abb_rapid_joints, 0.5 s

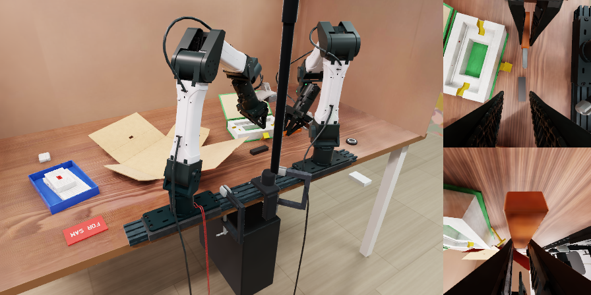R joints -27 91 46 -63 -29 55, 190 -254 53, -1 56 -83, -100 -4 -1, 19. L joints -58 108 80 -40 14 28, 205 -135 108, 0 -45 -89, -100 -5 2, 39. Camera -592 453 565, 76 -42 -49, -48 -88 0
T_ROB_R: MoveAbsJ [-26.8,90.5,45.6,-63.0,-29.4,55.3], vmax, fine, tool0;
T_ROB_R: g_MoveTo 18.7;
T_ROB_L: MoveAbsJ [-57.8,107.6,79.9,-40.3,13.9,27.6], vmax, fine, tool0;
T_ROB_L: g_MoveTo 39.2;

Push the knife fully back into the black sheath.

T_ROB_R: g_MoveTo 0.0;
T_ROB_L: MoveAbsJ [-57.9,111.5,76.1,-35.6,12.4,27.3], vmax, fine, tool0;
T_ROB_L: g_MoveTo 38.0;
